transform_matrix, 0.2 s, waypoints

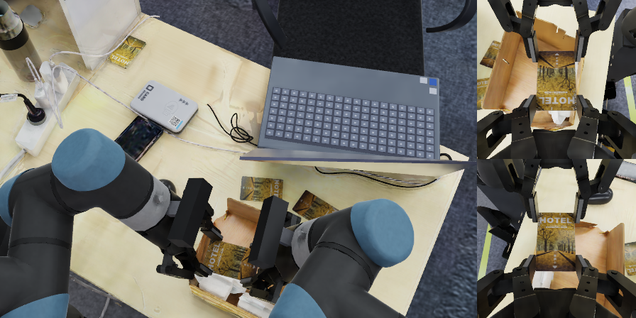R 242 -39 175, -9 49 -87, 98 18 0, 50. L 228 36 174, 9 -49 -86, -98 -18 0, 49. Camera 12 -120 984, 42 20 -88, 43 -90 0
right matrix: -0.161 0.983 -0.090 0.242 0.854 0.185 0.486 -0.039 0.494 0.002 -0.869 0.175; gripper: 0.050
left matrix: 0.154 -0.984 0.088 0.228 -0.851 -0.177 -0.494 0.036 0.502 0.001 -0.865 0.174; gripper: 0.049

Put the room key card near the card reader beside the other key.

right matrix: -0.162 0.983 -0.088 0.241 0.854 0.185 0.486 -0.039 0.494 0.003 -0.869 0.175; gripper: 0.042
left matrix: 0.154 -0.984 0.087 0.228 -0.852 -0.177 -0.493 0.036 0.500 0.002 -0.866 0.174; gripper: 0.072
